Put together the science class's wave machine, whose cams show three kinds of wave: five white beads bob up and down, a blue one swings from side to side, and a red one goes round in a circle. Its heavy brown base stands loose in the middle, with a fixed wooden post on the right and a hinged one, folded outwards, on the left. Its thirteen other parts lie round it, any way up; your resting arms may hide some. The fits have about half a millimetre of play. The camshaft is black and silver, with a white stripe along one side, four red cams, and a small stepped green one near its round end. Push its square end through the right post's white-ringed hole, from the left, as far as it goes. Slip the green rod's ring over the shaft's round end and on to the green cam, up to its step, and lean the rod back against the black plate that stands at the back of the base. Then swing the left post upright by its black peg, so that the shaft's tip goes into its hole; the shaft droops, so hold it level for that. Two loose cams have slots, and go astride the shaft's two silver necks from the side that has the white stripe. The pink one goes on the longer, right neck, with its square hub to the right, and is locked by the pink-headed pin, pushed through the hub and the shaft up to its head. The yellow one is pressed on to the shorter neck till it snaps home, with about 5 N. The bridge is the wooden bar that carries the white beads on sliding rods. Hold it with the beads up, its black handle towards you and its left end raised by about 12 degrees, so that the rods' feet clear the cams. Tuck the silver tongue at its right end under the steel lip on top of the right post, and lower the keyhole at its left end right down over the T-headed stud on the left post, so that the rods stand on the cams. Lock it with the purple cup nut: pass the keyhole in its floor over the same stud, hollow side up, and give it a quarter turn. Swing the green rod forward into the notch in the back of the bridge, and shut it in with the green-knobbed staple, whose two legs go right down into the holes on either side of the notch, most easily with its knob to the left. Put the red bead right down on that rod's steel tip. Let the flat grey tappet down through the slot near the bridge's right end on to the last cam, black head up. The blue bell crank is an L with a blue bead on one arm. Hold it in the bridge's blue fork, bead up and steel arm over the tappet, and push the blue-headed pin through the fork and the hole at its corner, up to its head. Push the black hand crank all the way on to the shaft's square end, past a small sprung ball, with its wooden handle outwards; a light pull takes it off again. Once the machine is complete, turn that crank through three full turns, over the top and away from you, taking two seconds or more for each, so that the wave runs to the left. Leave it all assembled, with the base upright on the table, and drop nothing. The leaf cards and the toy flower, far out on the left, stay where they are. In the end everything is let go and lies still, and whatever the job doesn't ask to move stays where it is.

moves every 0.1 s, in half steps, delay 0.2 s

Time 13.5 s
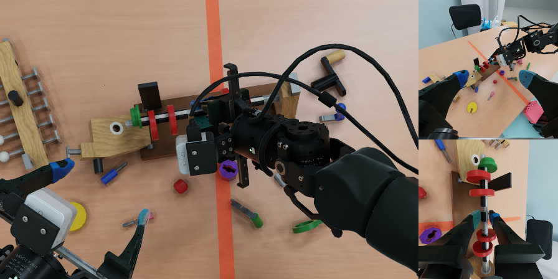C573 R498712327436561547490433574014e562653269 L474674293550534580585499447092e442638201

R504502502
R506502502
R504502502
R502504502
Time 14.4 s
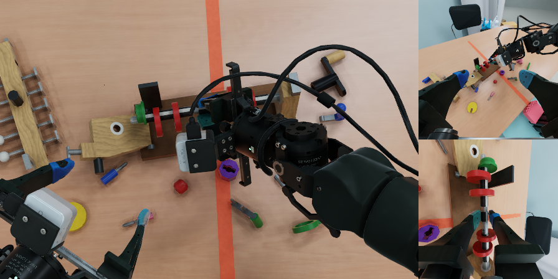C573 R499713328441564550489433573014e561653269 L474674293550534580585499447092e442638201

R500502506
R506500506502500500490
R506498506
R506498504
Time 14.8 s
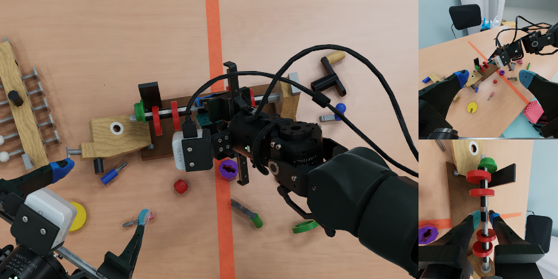C573 R499714328442565550489433574014e560653270 L474674293550534580585499447092e442638201

R508498507
R510500503
R510502501498502502490
R512502499
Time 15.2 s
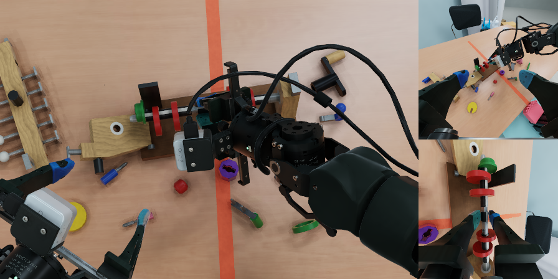C573 R499714329442564550489433573014e560653270 L474674293550534580585499447092e442638201

R508500499
R510502499
R508500499
R510500499
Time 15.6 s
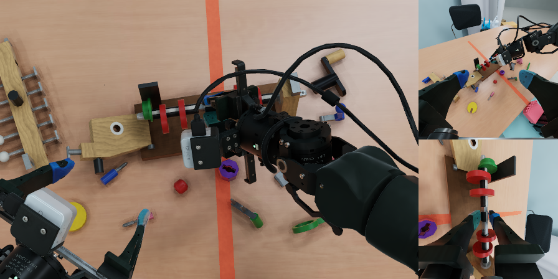C573 R501714329442564550489433574014e561653269 L474674293550534580585499447092e442638201

R510502501
R510502501
R512502501
R514500501
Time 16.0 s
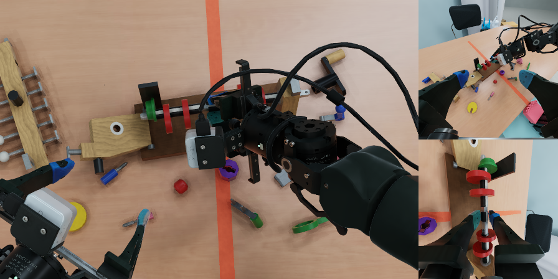C573 R502714329442564550489433574014e562653269 L474674293550534580585499447092e442638201

R514502501
R514504501
R514504503
R512504503
